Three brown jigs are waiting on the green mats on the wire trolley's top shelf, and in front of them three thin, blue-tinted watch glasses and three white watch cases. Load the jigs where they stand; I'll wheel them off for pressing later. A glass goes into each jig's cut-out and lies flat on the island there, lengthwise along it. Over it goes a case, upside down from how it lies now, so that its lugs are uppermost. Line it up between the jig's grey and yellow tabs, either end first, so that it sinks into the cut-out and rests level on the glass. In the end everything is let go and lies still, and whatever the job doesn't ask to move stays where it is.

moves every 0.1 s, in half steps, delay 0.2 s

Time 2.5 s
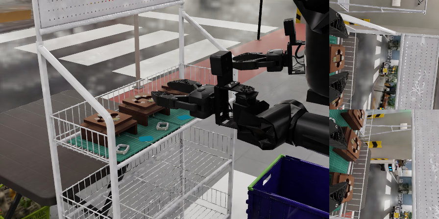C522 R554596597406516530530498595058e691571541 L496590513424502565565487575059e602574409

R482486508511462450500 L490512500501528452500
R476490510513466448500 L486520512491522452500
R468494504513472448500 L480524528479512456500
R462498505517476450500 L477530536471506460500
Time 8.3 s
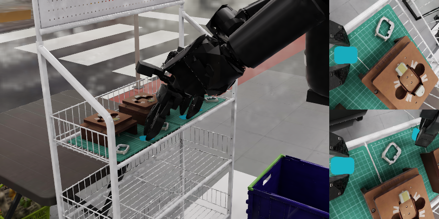C522 R517642590459589478454501589033e615541607 L486642549454588490481501598033e526565472

R442418497500560504490 L458392513502544502490
R426442491498564502490 L422416519502550504490
R414464499498568500490 L402444529504554502490e448418479
R406488505498570500495e415550419 L390478520500550502490e460424497
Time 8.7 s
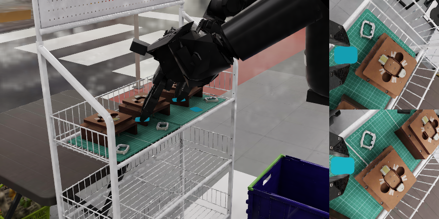C522 R506625591453588501499499600029e609543603 L480624551454589505512500599033e515554464

R400504515498574500500e405538403 L388498520500550506490
R420516513494564500500 L416514511498544504490
R500500500500500500500 L500500500500500500490
R500500500500500500500 L500500500500500500490
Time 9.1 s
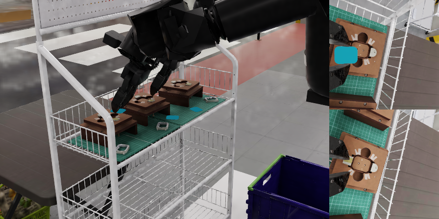C522 R489623593457588520542499591023e596549591 L462624556459588522544499590033e509544464

R488506516502516500500 L502508512502516498490
R486504484 L472494490
R502500506 L494492502
R502500508 L498494504
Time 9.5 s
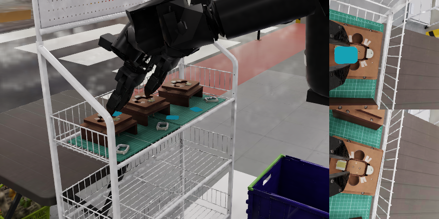C522 R487624592458588522546500589023e592549587 L461625556460589523548499588033e509542465

L496494502
L496494502
L496494502
L498496502
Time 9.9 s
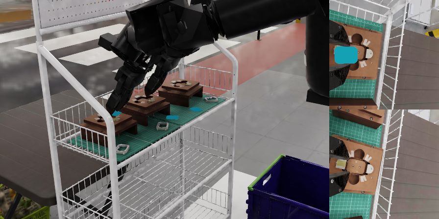C522 R487624593458588522546500589023e592549587 L461625556460589523548499588033e509542465

hold
hold
hold
R506494500500496500522
R512488498500490500522 L500500500500504500490
